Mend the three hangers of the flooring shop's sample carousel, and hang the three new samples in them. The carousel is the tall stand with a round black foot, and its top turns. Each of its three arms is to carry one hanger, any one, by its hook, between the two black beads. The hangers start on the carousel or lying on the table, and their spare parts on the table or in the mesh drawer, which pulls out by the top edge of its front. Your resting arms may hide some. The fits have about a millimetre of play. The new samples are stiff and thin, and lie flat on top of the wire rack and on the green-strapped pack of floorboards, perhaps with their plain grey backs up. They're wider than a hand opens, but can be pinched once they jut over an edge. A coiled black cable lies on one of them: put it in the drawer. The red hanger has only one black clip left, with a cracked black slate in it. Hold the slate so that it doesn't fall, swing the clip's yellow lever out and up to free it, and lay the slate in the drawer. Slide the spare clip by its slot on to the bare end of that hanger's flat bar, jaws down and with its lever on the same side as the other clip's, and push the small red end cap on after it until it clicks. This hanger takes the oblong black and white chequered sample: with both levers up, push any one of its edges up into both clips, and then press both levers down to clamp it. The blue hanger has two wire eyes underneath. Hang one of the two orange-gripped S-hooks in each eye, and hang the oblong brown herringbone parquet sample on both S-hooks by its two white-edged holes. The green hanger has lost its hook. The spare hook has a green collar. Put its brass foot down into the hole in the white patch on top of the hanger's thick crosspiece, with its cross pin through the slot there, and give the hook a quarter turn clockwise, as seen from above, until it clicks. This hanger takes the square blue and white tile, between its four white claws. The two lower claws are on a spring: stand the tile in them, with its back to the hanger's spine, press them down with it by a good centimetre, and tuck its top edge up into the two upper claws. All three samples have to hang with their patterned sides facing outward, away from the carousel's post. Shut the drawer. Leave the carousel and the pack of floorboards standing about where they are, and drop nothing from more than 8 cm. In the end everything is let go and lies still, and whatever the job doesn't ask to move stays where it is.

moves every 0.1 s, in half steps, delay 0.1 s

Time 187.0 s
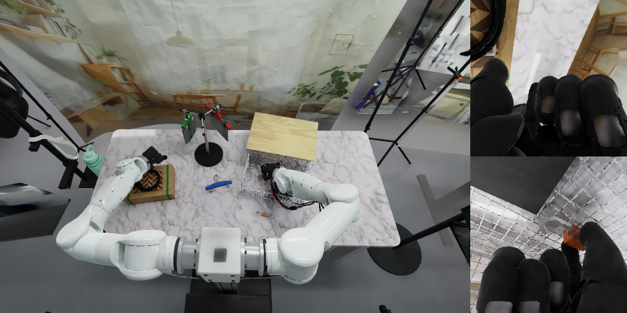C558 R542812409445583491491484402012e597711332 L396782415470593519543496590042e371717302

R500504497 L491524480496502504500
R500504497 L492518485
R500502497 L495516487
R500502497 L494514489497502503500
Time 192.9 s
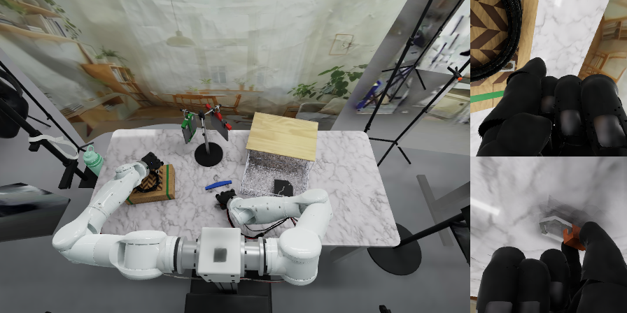C558 R483817370448583481512485402012e579731336 L394786410467593516544500590000e370715300

R496508510
R498508511
R498500511
R500500508503500500514
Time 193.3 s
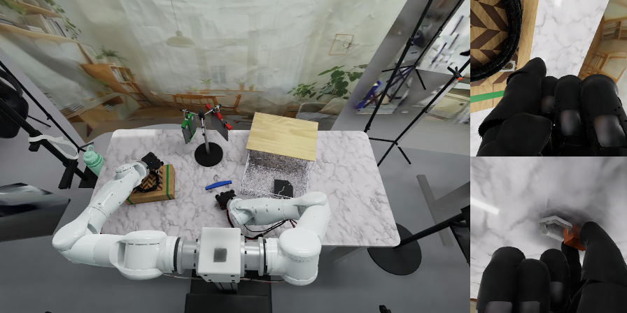C558 R483818371447583481512486402012e578733334 L394786410467593516544500590000e370715300

R500498508503500500514
R502498507501500501511
R500496508
R500496508
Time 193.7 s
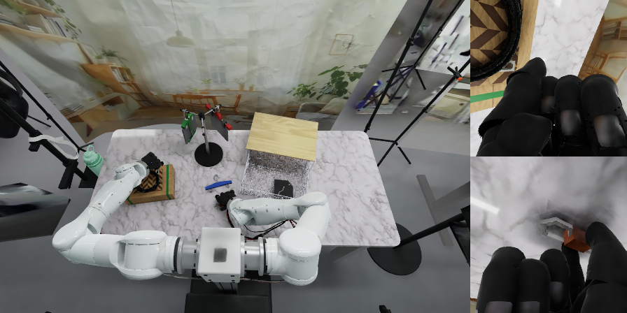C558 R483819370447583481512486402020e578733334 L394786410467593516544500590000e370716300

R500496508
R500496508
R500496508
R500496508
R500496508
R500496508
R500496508
R500496508
R500496508
R500496508
R500496508
R500496508
R500496508
R500496508
R500496508
R502470510501504501506 L499510499500500500516
R503444508503506503506 L497522494500500500516
R512448511509516511507 L497532489497500500529
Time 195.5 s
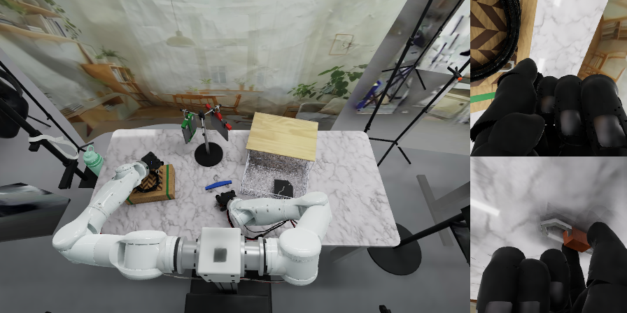C558 R484815370447583482510485402025e580734333 L394787411466593517544499590012e370716300

R523472508513526518505 L498534487497500500519
R538496497512532519507 L498534493500500500507
R542500493512532519505 L500538494
R552502494513534518507 L501542496
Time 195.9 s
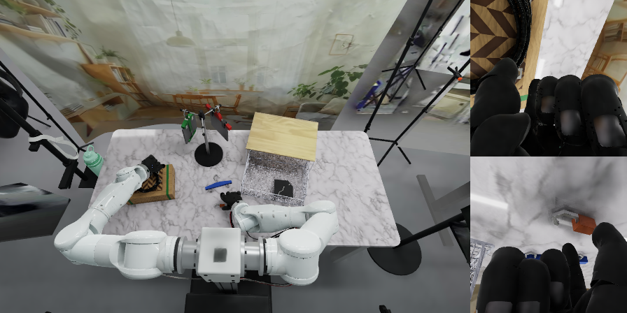C558 R490812369435576501492494400032e586738322 L393793409466593517544499590029e371718300

R562504492515534516506e529540401 L503540497
R570502489515532514508e529532399 L503530497497500500487
R575500488515532514506 L501518496497500500487
R552496494510522510500 L501510499500500500494
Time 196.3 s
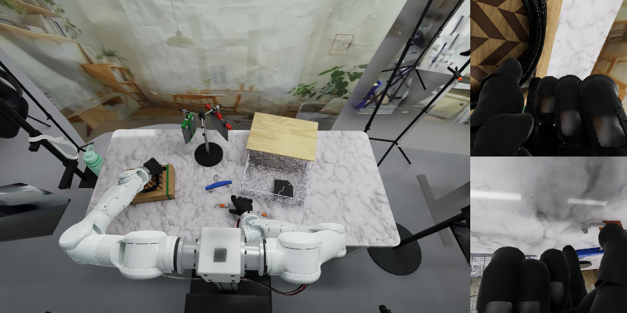C558 R502813366430567524470503405040e592744306 L393798409466593516544500590017e372721300

R552494491510520507507 L501506499
R563484494516522507507 L503508497
R572490485513522507500 L501510496
R572488485514518505500 L503510497497502500485
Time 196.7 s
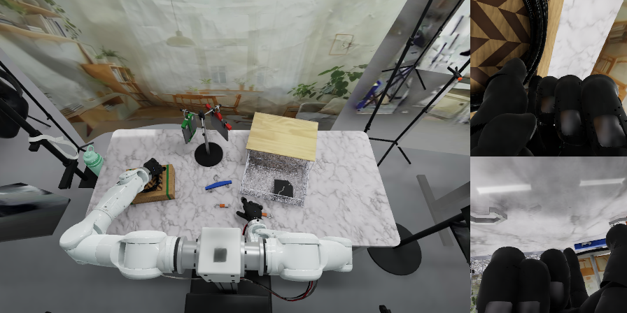C558 R514812363431562538457508410047e595743294 L393798409466593517544500590017e373721300

R572484488514516505500 L503510497497502500485
R576484486513514504500 L501508499500500500494
R552486494510510501500e516486463 L501508499500500500495
R552488494510508501500e516482466 L501506496500500500495
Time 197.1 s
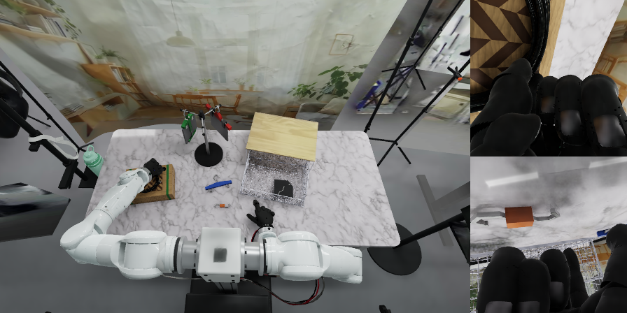C558 R527810359434557548449513415047e600740285 L393799410466593517544500590008e373721301

R563482491513508504500 L501506496
R576482486514506502500 L501506496
R552486494510504501500 L501506496
R554488493508504500500 L501506496
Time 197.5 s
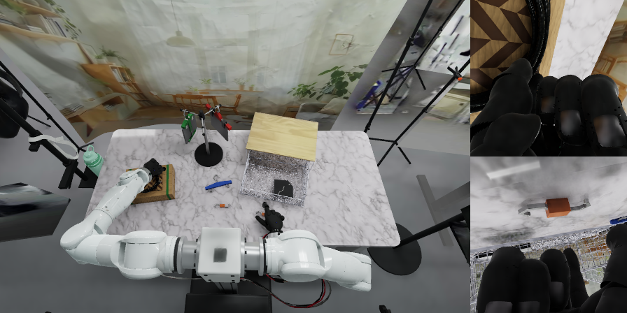C558 R537808355434552554445517418047e604735280 L393799410466593517544499590008e373721300

R563480491513504501500 L501506496
R573482486513502501500 L501506496
R554486493508502500500 L501506496
R528490502506502497500e504490484 L500496497
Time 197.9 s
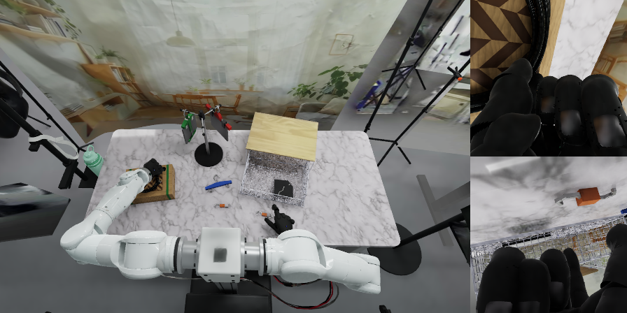C558 R548806352434548558444521420047e607730278 L393799410466593517544499590008e373721300

R509490508e498500485 L500486497
R505492510 L501472499
R502494510 L499460504
R502492510 L499458507
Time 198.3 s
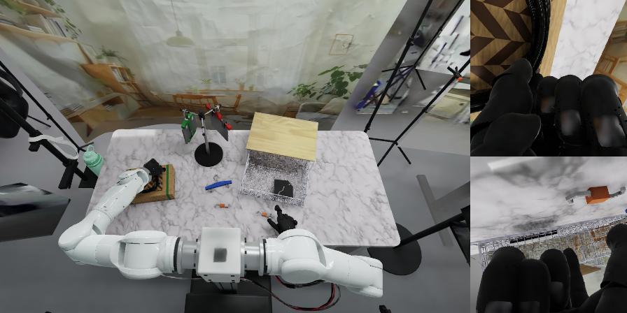C558 R549805351435548559444521420047e608729276 L394796408466593515544501590008e372720300

R503492508 L497472506
R503494508 L499476507
R503496506 L497476506
R502498504 L499474507
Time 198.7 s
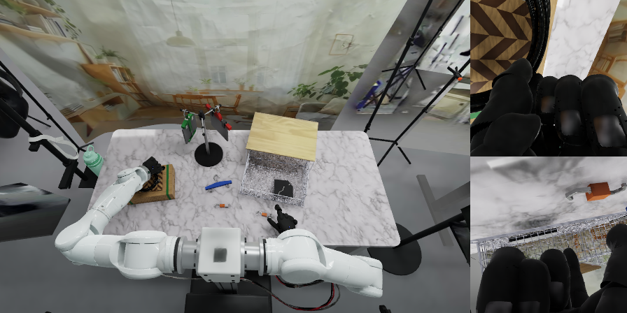C558 R549805352435547559444522420047e607729276 L394793408466593515544501590008e371717299

Re497502486 L497474509
Re495502485 L499474507
R503502497 L497472509
L499476507
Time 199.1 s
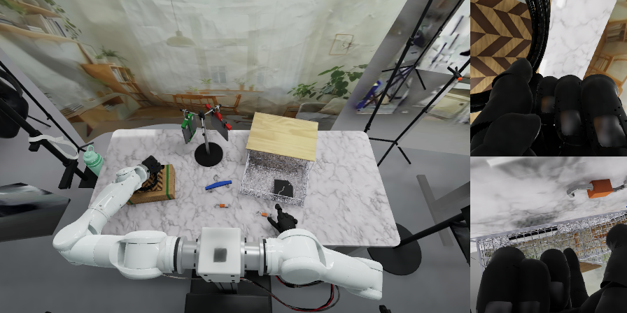C558 R550804353435547560444523421047e607729275 L393790408466593515544501590008e370716299

L499482507
L499488507
L497490506
L497490506
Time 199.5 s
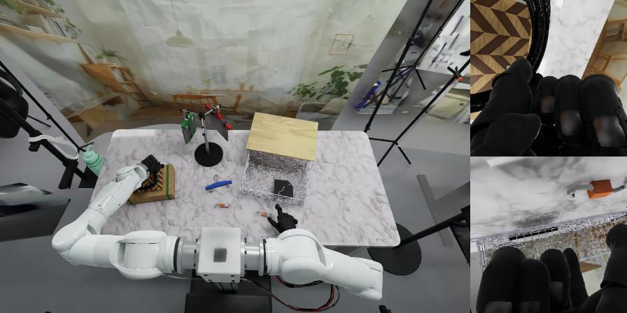C558 R550804353435547560444523421047e607729274 L393789408466593516544501590008e370715299

L497492506
L499494504
hold
hold
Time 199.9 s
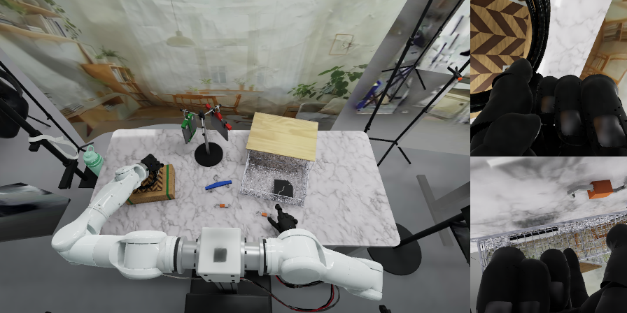C558 R550804353435547560444523420047e607729274 L393788409466593516544500590008e370715299

hold
L530494500500504500496
L559488501500508500496
L579486500499512499496
L552492500499508499496
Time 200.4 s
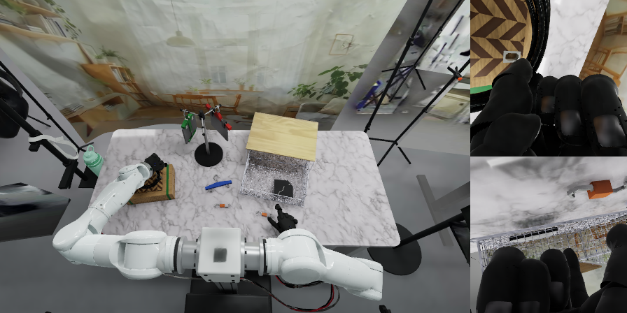C558 R550804353435547560444523420047e607729274 L402786409467593517547501588008e371717300

L551492501500508500496
L561492499500510500496
L581488499501512499496
L551492498500506500496
